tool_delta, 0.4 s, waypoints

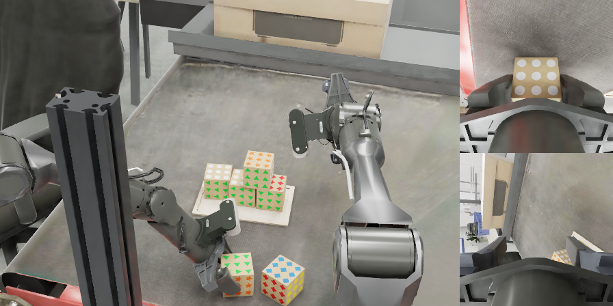R 191 645 980, 3 54 84, 13 83 -54, 85. L 1 880 830, 60 80 5, -9 0 100, 55. Camera 913, 0 59 81, 100 0 0

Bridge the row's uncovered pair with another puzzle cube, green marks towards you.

R500499500500500500501 L437535409481492534459
